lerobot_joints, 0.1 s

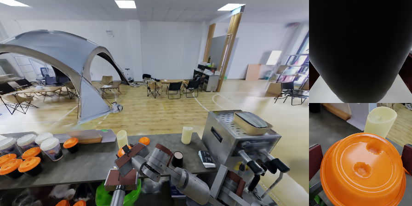R joints 146 -105 -145 -90 11 77 23, 466 170 165, 69 54 -48, 67 -72 16, 82. L joints -71 -95 145 -106 97 54 -75, 475 166 82, 100 3 -8, 3 -100 -1, 67. Torso joints 264. Base. Camera 49 1 678, 90 0 -44, 0 -100 0
{"right_j1.pos": 146.3, "right_j2.pos": -105.0, "right_j3.pos": -144.7, "right_j4.pos": -90.4, "right_j5.pos": 10.9, "right_j6.pos": 76.5, "right_j7.pos": 22.9, "right_grip.pos": 97, "left_j1.pos": -70.7, "left_j2.pos": -95.1, "left_j3.pos": 145.5, "left_j4.pos": -106.4, "left_j5.pos": 96.9, "left_j6.pos": 53.7, "left_j7.pos": -75.3, "left_grip.pos": 80, "t1.pos": 263.7, "forward.pos": 0.0, "left.pos": 0.0, "turn_left.pos": 0.0}

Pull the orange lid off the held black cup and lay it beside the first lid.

{"right_j1.pos": 147.8, "right_j2.pos": -105.7, "right_j3.pos": -145.6, "right_j4.pos": -90.1, "right_j5.pos": 10.2, "right_j6.pos": 78.8, "right_j7.pos": 21.4, "right_grip.pos": 81, "left_j1.pos": -70.7, "left_j2.pos": -95.1, "left_j3.pos": 145.5, "left_j4.pos": -106.4, "left_j5.pos": 96.9, "left_j6.pos": 53.7, "left_j7.pos": -75.3, "left_grip.pos": 77, "t1.pos": 263.7, "forward.pos": 0.0, "left.pos": 0.0, "turn_left.pos": 0.0}
